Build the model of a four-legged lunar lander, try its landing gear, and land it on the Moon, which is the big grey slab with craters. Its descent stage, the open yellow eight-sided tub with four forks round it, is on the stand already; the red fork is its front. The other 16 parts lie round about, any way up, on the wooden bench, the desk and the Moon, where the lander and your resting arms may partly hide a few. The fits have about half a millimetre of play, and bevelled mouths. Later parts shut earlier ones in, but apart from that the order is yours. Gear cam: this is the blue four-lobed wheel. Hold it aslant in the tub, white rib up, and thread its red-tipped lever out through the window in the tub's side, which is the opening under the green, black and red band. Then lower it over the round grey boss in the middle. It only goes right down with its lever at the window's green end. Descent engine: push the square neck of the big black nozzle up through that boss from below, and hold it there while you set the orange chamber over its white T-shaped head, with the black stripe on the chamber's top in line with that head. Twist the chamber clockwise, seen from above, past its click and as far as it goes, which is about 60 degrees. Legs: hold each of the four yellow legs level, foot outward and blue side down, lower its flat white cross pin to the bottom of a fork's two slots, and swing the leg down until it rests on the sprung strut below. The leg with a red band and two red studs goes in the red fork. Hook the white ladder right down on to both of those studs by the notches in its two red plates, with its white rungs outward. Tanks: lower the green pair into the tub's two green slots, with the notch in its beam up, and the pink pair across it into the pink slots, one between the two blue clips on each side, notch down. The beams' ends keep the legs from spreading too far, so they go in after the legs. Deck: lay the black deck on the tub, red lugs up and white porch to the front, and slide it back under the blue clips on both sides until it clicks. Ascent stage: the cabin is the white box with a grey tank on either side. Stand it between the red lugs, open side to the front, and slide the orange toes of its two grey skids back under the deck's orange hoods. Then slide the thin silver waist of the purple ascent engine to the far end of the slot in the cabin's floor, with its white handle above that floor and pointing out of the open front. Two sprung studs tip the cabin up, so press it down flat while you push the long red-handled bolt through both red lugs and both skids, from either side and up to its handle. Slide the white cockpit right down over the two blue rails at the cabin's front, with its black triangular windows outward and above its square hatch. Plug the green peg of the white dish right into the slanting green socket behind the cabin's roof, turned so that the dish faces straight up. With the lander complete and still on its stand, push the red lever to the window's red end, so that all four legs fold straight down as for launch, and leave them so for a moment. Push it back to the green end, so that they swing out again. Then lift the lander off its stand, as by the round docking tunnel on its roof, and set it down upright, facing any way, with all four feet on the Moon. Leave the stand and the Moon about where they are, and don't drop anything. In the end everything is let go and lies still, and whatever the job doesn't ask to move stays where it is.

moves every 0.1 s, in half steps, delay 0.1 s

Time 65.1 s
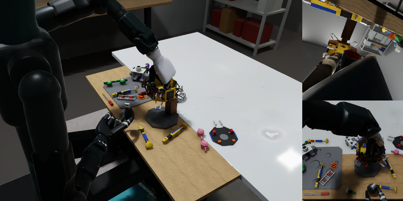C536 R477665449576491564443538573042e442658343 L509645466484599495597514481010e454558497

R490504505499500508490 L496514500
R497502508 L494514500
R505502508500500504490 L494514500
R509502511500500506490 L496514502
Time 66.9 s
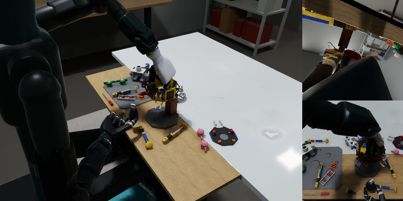C536 R483669453577499564440534573042e444659347 L509645466484599495597514481010e454556496

R564498529500496496490 L494514502
R562498529 L496514502
R560494532 L496514502
R558492534 L494514502
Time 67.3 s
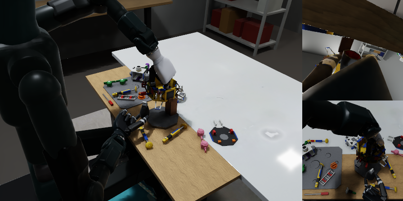C536 R495669459576499565439534572042e453659353 L509645466484599495597514481010e454556496

R553490536 L494514500
R546490533 L496514502
R534490529 L496514502
R526492522 L494514500
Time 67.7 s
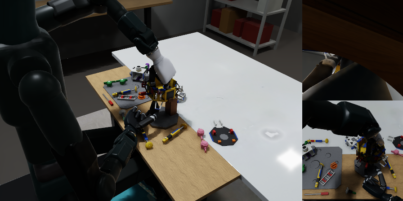C536 R505669464576498565440535572042e461658359 L509645466484599495597514481010e454556496

R523494520 L494514502
R519494515e505502518 L496514502
R515494513e503502516 L496514502
R505498510 L494514502
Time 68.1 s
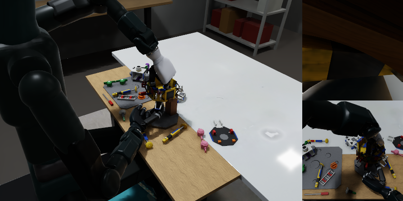C536 R510668467576498565440534572042e464658363 L509645466484599495597514481010e454556496

R503498508 L494514500
R507498509 L494514500
R509496511 L494514502
R511496511 L496514502
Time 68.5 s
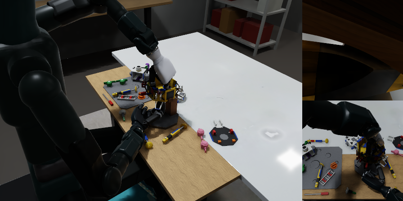C536 R511668468576498565440535572042e464658364 L509645466484599495597514481010e454556496

R506496506 L496514502
R502496504 L496514502
L494514500
L494514500
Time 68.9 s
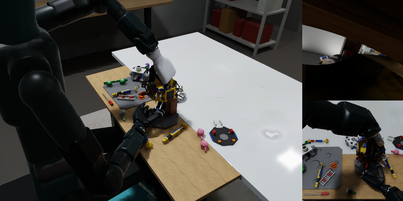C536 R512668469576497565440535572042e465658366 L509645466485599495597514481010e454556496

L494514502
L494514502
L496514502
L496514502
L494514500
R498494500 L494514500
R498488500 L494514500
R498488500 L494514502
R500488498 L496514502
R502488498 L496514502
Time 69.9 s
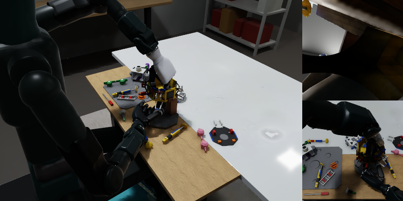C536 R512666470576497565439534572042e466658366 L509645466485599495597514481010e454556496

R500488498 L494514502
R500492500 L494514500
R502494502 L496514502
R500496498e488504501 L496514502
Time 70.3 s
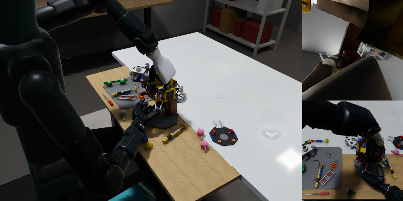C536 R512664470576498565439534572042e465658366 L509645466485599495597514481010e454556496

R500494494e486506499 L494514502
R498494494 L494514500
R498494494 L494514500
R500494498 L494514502
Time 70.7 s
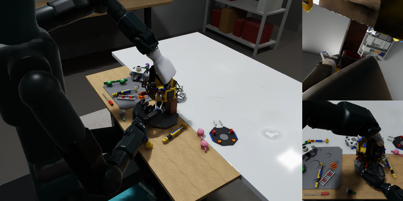C536 R512663470576498565439534572042e464658366 L509645466485599495597514481010e454556496

R500496500 L494514502
R500490500 L494514500
R500486500 L494514500
R500486498 L494514502
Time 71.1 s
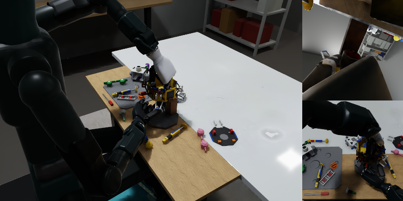C536 R512662470576498565439534572042e464658365 L509645466485599495597514481010e454556496

R500486500 L494514502
R500484502e490504505 L494514500
R502486500e488506505 L494514500
R500488502 L494514500
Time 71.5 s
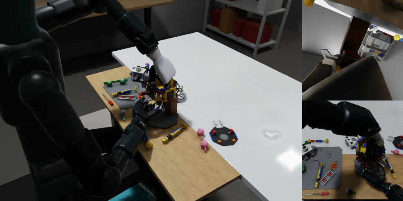C536 R512661470576499566439535571042e464658365 L509645466485599495597514481010e454556496

R500488502 L494514502
R502488502 L494514500
R502488502 L494514500
R502490502 L494514500
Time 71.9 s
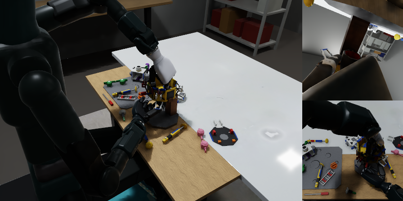C536 R512661470576499565439534571042e463659366 L509645466485599495597514481010e454556496

R500492502 L494514502
R500492502 L494512500
R500500500 L494514500
L494514502
L494514502
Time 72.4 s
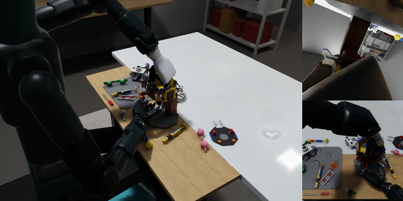C536 R512661470576499565439535571042e463659366 L509645466485599495597514481010e454556496

L494514500
L494514500
L494514502
L494512500
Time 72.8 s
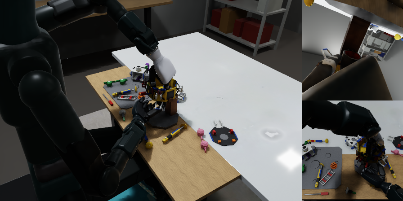C536 R512661470576499565439535571042e463659366 L509645466485599495597514481010e454556496

R500500500498500500490 L498506498
R500502498 L502500498502502498500
L500482496
L500464498
L502468498
R500506498 L504468498
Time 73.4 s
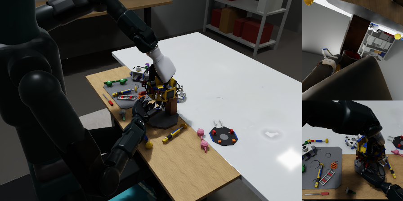C536 R512660470576498565439535572042e463659366 L510641466486599496597513480010e453554496

R500504498 L500470498
R500504498 L500472498
Re490504503 L502474500
R500504500e488504505 L500478500
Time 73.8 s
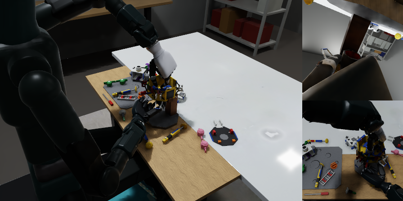C536 R512660470576498565439535571042e462659366 L510637466485599496597514480010e452551496

L500480500
L500482498
L500482498
L500484498
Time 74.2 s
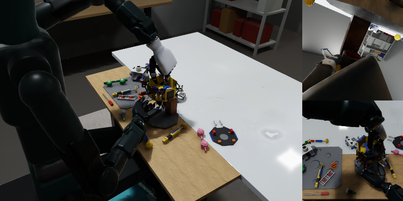C536 R512661470576499565439535571042e462659366 L510634466485599496597514480010e452549496

L500490498
L500496498
hold
hold
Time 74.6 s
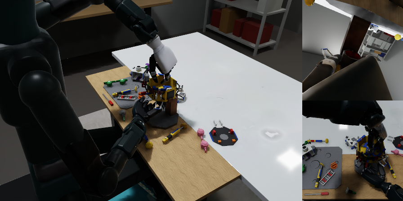C536 R512661470576499565439535571042e461659366 L510633466485599496597513480010e451548496

L486458503494508502540
L475416508490514503540
L473394538492520495528
L470394558497524492515
